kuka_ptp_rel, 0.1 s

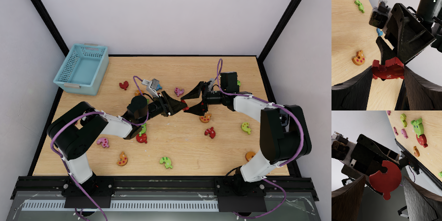R joints 9 96 52 -3 -62 68, 307 -88 173, 17 93 -34, -42 -24 -88, 61. L joints -42 105 40 64 16 -57, 303 -69 172, 54 -84 -2, -47 -31 83, 49. Camera -119 -3 849, 50 0 -86, 0 -100 0

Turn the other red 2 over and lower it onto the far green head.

R: PTP_REL {A1 -0.65, A2 0.38, A3 0.46, A4 -1.48, A5 -0.52, A6 -1.06}
R: GRIP(62.0)
L: PTP_REL {A1 0.00, A2 0.07, A3 -0.09, A4 0.30, A5 0.03, A6 -0.33}
L: GRIP(36.1)
